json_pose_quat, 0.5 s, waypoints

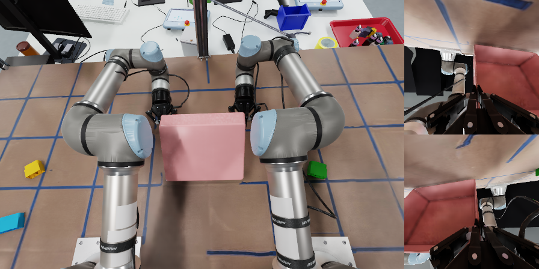R 500 -153 150, -99 11 -1, -11 -99 11, 5. L 497 162 150, -99 -11 -1, 11 -99 -11, 5. Camera 173 -25 802, 41 5 -91, -1 -100 -5
{"right": {"position": [0.500, -0.153, 0.150], "rotation": [0.001, -0.707, 0.076, 0.703], "gripper": 0.005}, "left": {"position": [0.497, 0.162, 0.150], "rotation": [0.002, 0.704, 0.079, -0.705], "gripper": 0.005}}

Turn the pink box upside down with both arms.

{"right": {"position": [0.502, -0.153, 0.147], "rotation": [-0.002, -0.708, 0.073, 0.702], "gripper": 0.032}, "left": {"position": [0.499, 0.161, 0.148], "rotation": [0.007, 0.705, 0.079, -0.705], "gripper": 0.032}}
